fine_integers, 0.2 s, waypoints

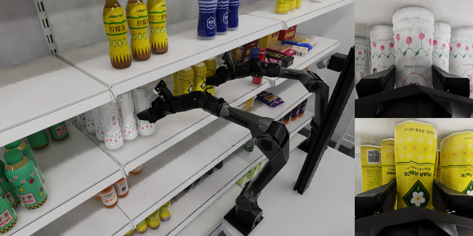R 427 63 387, 84 35 -42, -40 92 -2, 55. L 397 443 394, 79 44 -42, -48 88 2, 56. Camera -262 885 928, 60 -55 -58, -68 -74 0
42728,6270,38702,-4236,19649,2415,5456,39685,44260,39354,-4870,19605,3379,5643

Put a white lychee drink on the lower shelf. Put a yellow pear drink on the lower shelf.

42529,6370,39890,-4200,19501,2632,3766,39817,44069,40335,-4829,19360,3265,3830
